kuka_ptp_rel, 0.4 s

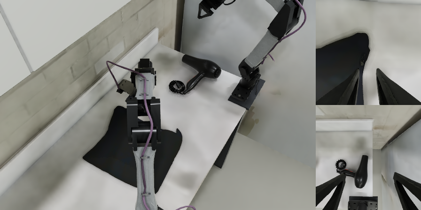R joints -12 74 89 -77 -7 -12, 278 -439 304, 48 2 -88, 2 -100 -1, 90. L joints -54 136 115 -56 -19 -55, 345 13 72, 40 0 -92, 5 -100 2, 31. Camera -146 564 974, 35 -52 -78, -83 -56 0

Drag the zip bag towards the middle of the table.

L: PTP_REL {A1 0.08, A2 -0.07, A3 -0.06, A4 -0.02, A5 0.14, A6 -0.13}
L: GRIP(30.7)
